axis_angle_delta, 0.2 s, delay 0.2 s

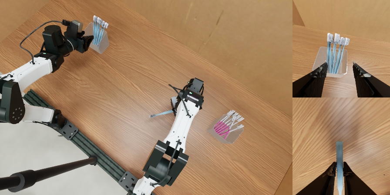R 397 -166 86, 1 7 -100, -61 -79 -6, 11. L 400 380 180, 89 6 -45, 11 -99 10, 53. Camera 170 -147 946, 21 15 -97, 62 -79 1

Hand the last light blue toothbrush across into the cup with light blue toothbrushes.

right position: 1.0 3.0 2.2; rotation: 0.90 0.27 -0.35 12.3; gripper: 0.0
left position: -1.3 -6.0 1.7; rotation: -0.56 -0.81 0.17 7.7; gripper: 5.4
